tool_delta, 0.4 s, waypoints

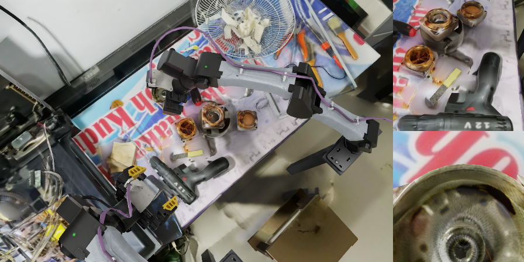R -86 901 362, -51 86 3, 7 1 100, 93. L -89 734 59, 58 53 62, 74 -1 -67, 93. Camera 958, 1 97 26, 100 -1 0

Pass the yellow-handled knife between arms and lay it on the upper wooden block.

R513489417500502497460 L500500500500500500501
